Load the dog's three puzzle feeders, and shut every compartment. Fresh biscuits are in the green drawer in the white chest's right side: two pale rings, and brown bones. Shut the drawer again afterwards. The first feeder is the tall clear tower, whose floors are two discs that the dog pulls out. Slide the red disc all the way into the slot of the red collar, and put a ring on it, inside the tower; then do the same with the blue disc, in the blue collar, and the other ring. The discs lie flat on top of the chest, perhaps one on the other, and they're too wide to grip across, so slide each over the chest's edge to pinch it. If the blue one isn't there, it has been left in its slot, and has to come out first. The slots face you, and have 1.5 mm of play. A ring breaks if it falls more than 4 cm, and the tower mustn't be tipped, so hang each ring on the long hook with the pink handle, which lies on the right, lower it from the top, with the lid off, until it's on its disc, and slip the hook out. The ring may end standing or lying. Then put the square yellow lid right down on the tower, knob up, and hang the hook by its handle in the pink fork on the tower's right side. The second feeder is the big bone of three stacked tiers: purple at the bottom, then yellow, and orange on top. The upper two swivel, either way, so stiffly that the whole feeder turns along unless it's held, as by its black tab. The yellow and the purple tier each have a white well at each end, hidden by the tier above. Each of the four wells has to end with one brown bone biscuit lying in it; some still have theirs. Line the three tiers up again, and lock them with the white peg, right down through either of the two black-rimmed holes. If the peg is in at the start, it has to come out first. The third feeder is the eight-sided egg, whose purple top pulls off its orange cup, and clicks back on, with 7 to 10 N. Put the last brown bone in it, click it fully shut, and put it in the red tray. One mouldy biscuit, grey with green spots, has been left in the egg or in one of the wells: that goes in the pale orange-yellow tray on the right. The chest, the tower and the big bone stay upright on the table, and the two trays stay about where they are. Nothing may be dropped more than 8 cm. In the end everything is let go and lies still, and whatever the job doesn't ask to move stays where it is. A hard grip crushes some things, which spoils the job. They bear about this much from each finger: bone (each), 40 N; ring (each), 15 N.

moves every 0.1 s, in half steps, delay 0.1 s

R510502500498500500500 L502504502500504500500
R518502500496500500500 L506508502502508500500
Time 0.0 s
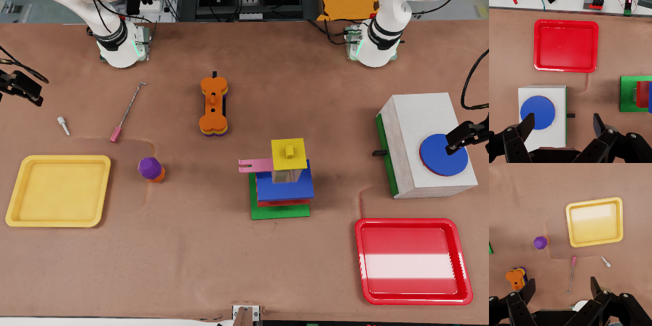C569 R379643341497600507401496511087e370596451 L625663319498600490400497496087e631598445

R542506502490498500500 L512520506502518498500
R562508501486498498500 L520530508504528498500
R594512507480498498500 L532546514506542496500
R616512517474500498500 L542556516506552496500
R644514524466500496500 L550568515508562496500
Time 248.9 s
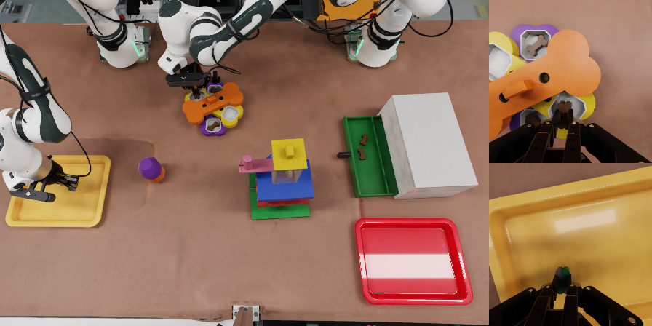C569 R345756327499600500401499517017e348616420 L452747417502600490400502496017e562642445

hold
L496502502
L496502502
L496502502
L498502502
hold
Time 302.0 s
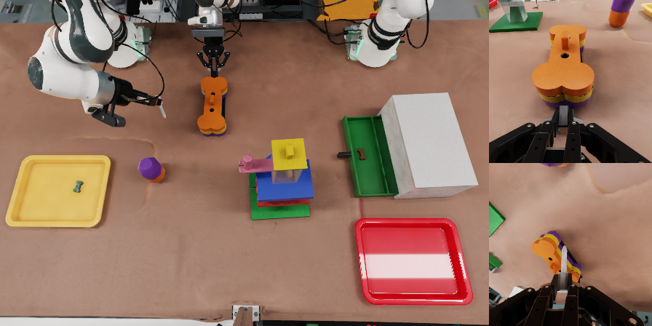C569 R433714388549580533419528552020e373594463 L467755442500566425400501501017e560637478

R658504540548522509490 L502498502
R654506540548522509490 L502498502
R652508540548520511490 L502498502
R624526531540516510490 L502498502
R600544521532514510490 L502498502
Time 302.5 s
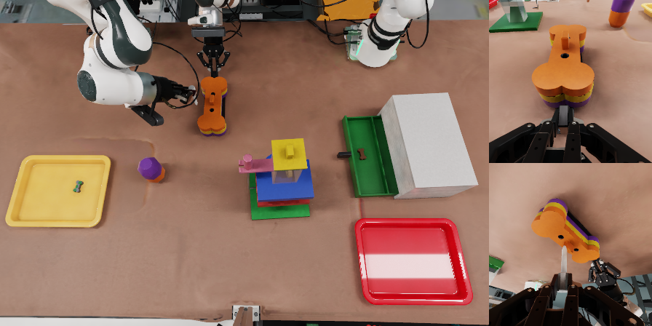C569 R459715398550572548425509566020e378597453 L467755442500566425400501501017e560637478

R564554507522510506490 L502498502
R538560498514508506490 L502498502
R522560494508508506490 L502498502
R518558494506506504490 L502498502
R518540496504504504490 L502498502
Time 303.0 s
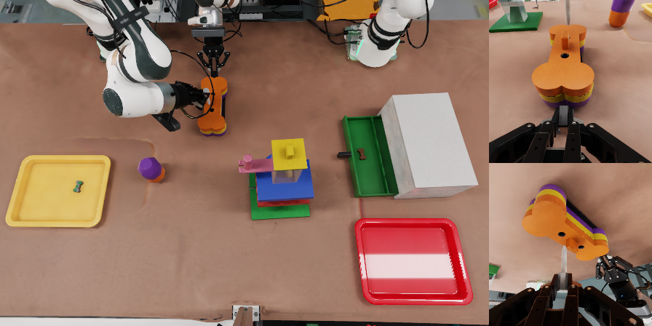C569 R465724399550569552427501569020e382600443 L467755442500566425400501501017e560637478

R518526496 L502498502
R520514496 L502498502
R518508496 L502498502
R516506496 L502498502
R516508498 L502498502
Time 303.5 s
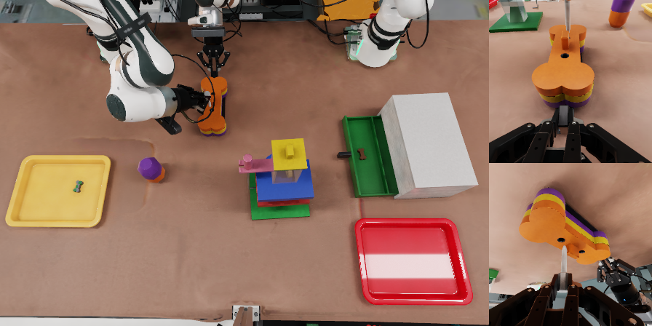C569 R466726399550568553427501569020e383602440 L467755442500566425400501501017e560637478

R514508498 L502498502
R510508498 L502498502
R504506498 L502498502
R500502496 L502498502
R498498496 L502498502
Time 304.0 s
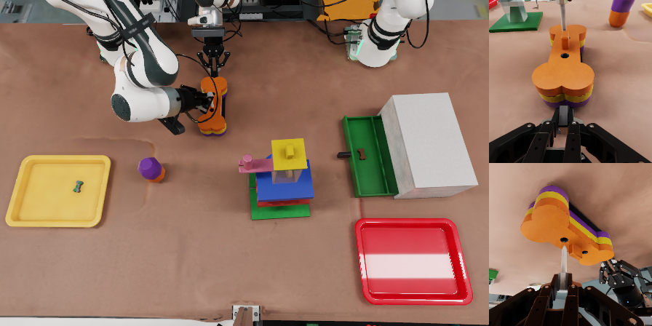C569 R467728399550569553427500569020e384602440 L467755442500566425400501501017e560637478

R498496498 L502498502
R498496502 L502498502
R498496504 L502498502
R498498504 L502498502
R498498504 L502498502
R498498504 L502498502
R498498504 L502498502
R498498504 L502498502
R498498502 L502498502
R498498502 L502498502
R498498502 L502498502
R498498502 L502498502
R498498502 L502498502
R498498502 L502498502
R496500500 L502498502
R492504498498500500490 L502498502
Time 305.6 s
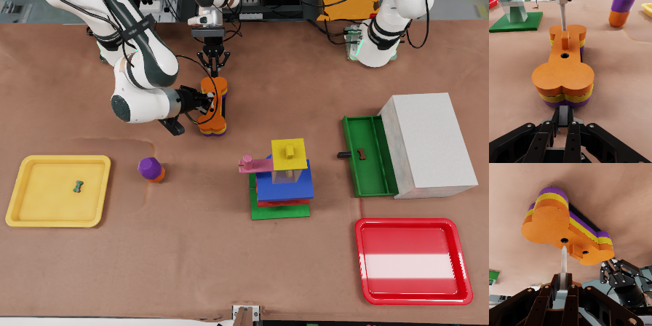C569 R467728398550569553428499569020e384602439 L467755442500566425400501501017e560637478

R490506496 L502498502
R490508496 L502498502
R490508498 L502498502
R492508500 L502498502
R492508500 L502498502
R494508500 L502498502
R494508500 L502498502
R494506500 L502498502
R494510500 L502498502
R496512498 L502498502
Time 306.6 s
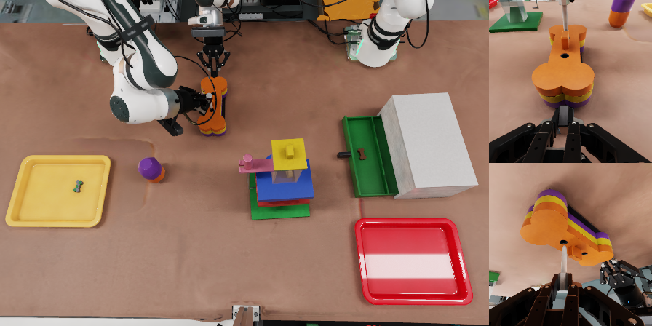C569 R466728398550569553428499570020e384603439 L467755442500566425400501501017e560637478

R498514498 L502498502
R498514496 L502498502
R500512496 L502498502
R502510496 L502498502
R502510496 L502498502
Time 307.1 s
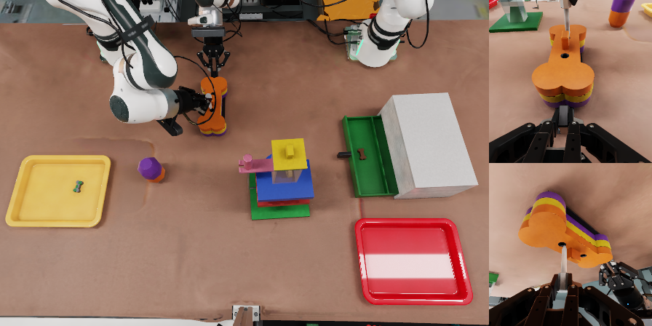C569 R466729399550569552428499570020e384603439 L467755442500566425400501501017e560637478

R502508494 L502498502
R502508496 L502498502
R504506496 L502498502
R504504498 L502498502
R504502498 L502498502
R504508498 L502498502
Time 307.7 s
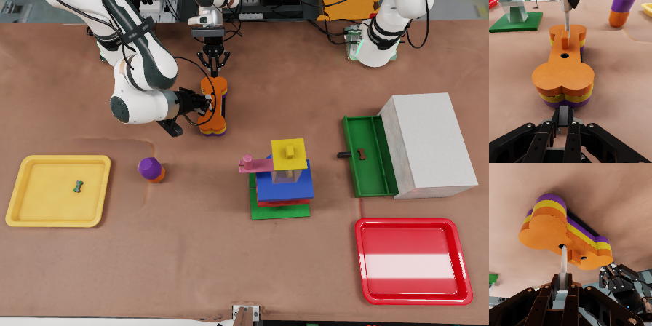C569 R466731398550569552428500569020e384603438 L467755442500566425400501501017e560637478

R504514498 L502498502
R504522498 L502498502
R504528498 L502498502
R502534498 L502498502
R500534500 L502498502
R500534500 L502498502
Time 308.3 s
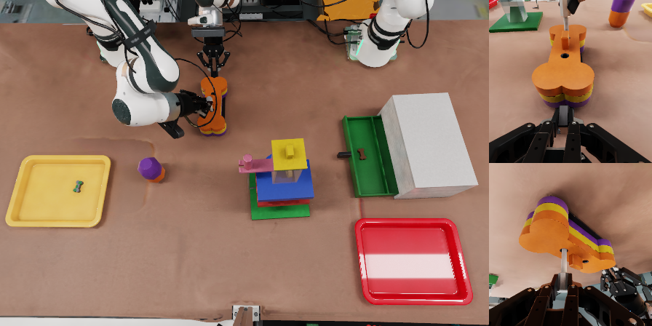C569 R466735398550569552428501569019e385605436 L467755442500566425400501501017e560637478

R500530500 L502498502
R500528502 L502498502
R500528502 L502498502
R500528502 L502498502
R498530502 L502498502
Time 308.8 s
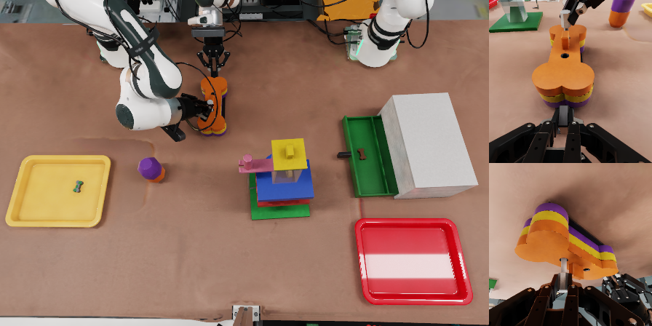C569 R466740398551569552428501569020e386607432 L467755442500566425400501501017e560637478

R498530502 L502498502
R498530502 L502498502
R498528502 L502498502
R498528502 L502498502
R500524502 L502498502
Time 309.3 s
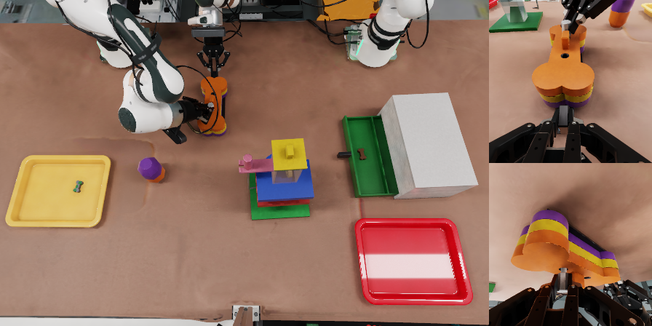C569 R466744398551569552428501569020e387608430 L467755442500566425400501501017e560637478

R500522502 L502498502
R498522502 L502498502
R498522502 L502498502
R498522502 L502498504
R498522502 L502498502
R498522502 L502498502
R498522502 L502498502
R498522502 L502498504
R498522502 L502498502
R498522502 L502498502
R498522502 L502498502
R498514502 L502498502
R498508502 L502498502
R498500502498500500520 L502498502
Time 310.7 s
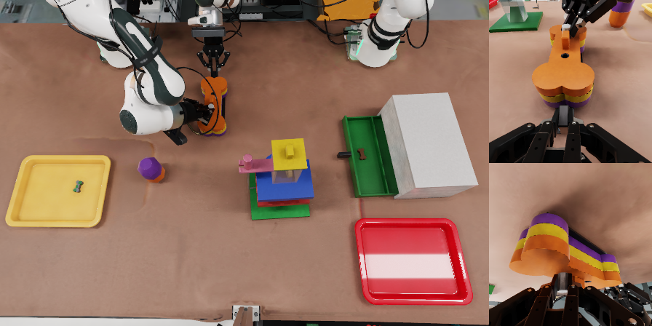C569 R466745398551569552428501569019e387609429 L467755442500566425400501501017e560637478

R498494502498500500520 L502498502
R498494502498500500520 L502498502
R498494502500500500513 L502498502
R498494502
R498494502
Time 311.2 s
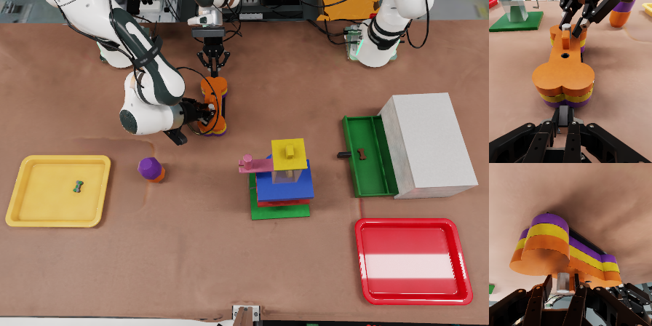C569 R466745398551569552428501569039e387609429 L467755442500567425400500500017e560637478

R490482494
R482472486
R466450470
R451426457
R429414453484484496500
R411412453472470494500
R404422467460458492500
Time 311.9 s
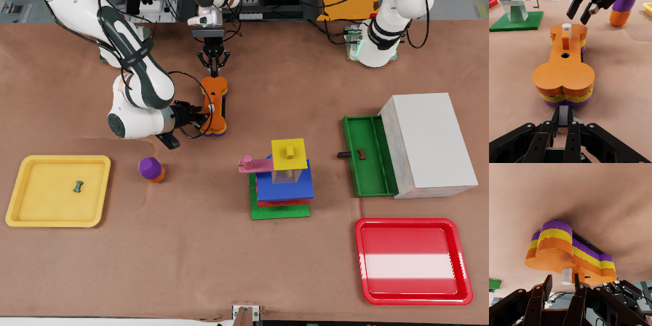C569 R459737389551570550425507566039e384607432 L467755442500567425400500500017e560637478

R404432479456450491500
R404442489454446491500
R402450495454442493500
R400454497456440493500
R400452497456440495500
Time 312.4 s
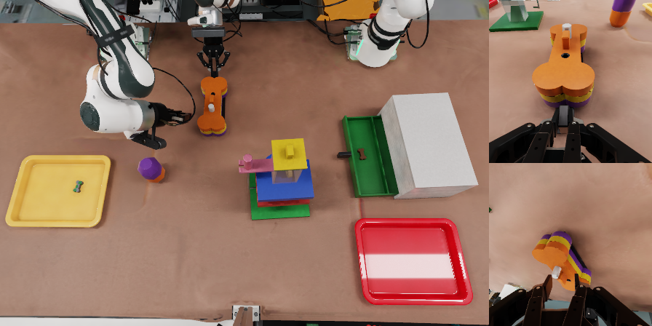C569 R442728382541581543409531529039e379601441 L467755442500567425400501500017e560637478

R398452495458438494500
R398450495460438496500
R398450495460436498500
R400450493462436498500
R400452493464436498500
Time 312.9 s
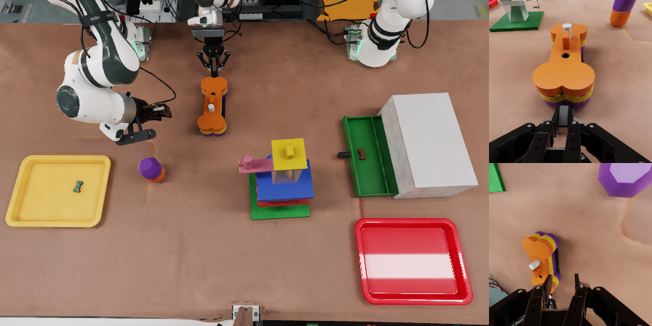C569 R428723377531588535408537487039e376598449 L467755442500567425400501500017e560637478

R400454493464436498500
R400460489464436496500
R402464485464436492500
R406472477464438488500
R408480471462440484500
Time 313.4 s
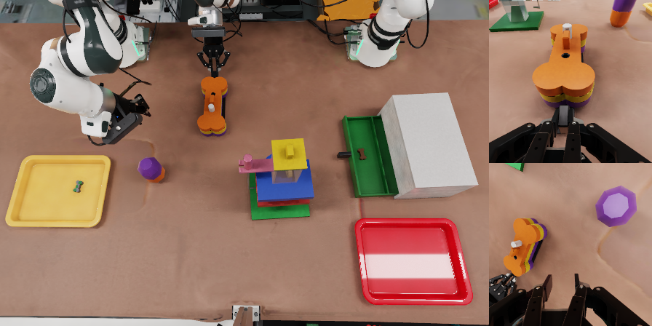C569 R412717371526593525428536440039e373596455 L467755442500567425400501500017e560637478

R414492465462444478500
R420500463460446474500
R432508459460452464500
R445514455461458456500
R455524451463466450500
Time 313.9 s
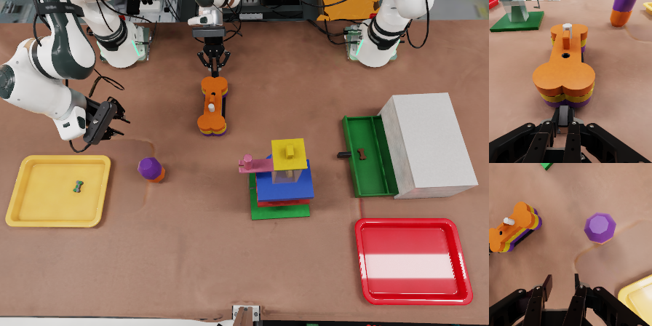C569 R400718363537592513458530414039e370596455 L468755442500567425400501500017e560636478

R463536442463472446500
R469548436465478444500
R473556432465480444500
R477556426467482442500
R481554422467482440500
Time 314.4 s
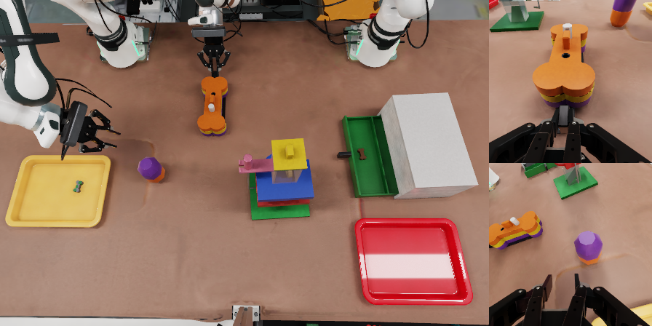C569 R394726354567574500481517403039e366600443 L468755442501567425400501500017e560636478

R489556420467484442540
R497562420467488444540
R521568434473490456540
R545572445482492468534
R566566461490494482521
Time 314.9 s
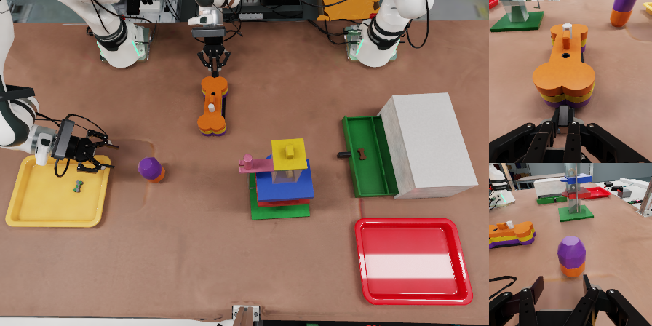C569 R394740343587549494492502400083e360613421 L468755442501567425400501500017e560636478

R576554471496496490508
R556528479498498494500
R532510484
R512496486
R504492488
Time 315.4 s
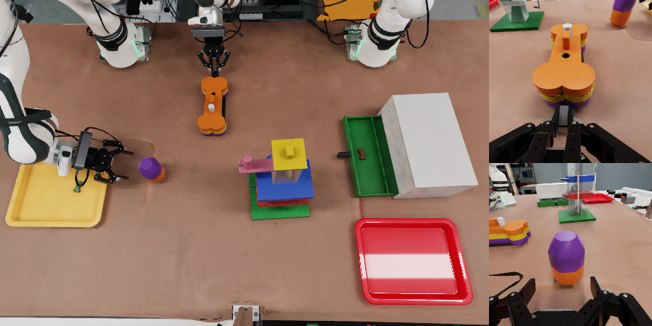C569 R402746341589545495494501400087e360619414 L468755442500567426400501500017e560636478

R502492490
R502494494
R502496498
hold
hold
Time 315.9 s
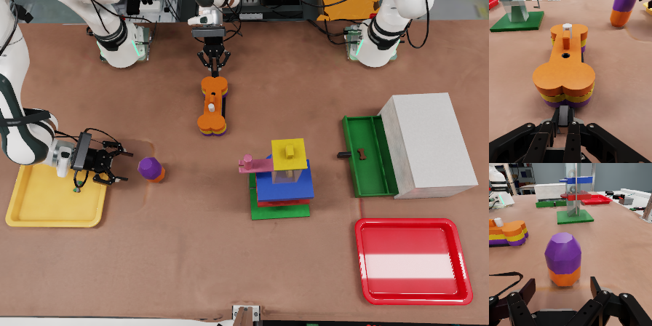C569 R402746340589545494493500400087e361619414 L467755442500567426400501500017e560636478

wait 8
R514504500 L498500500500500502529
R526512500 L498500500500500502529
R542522500 L498500500500500502529
R552532501 L500504498500500500519
R558540503 L506514494500498500506
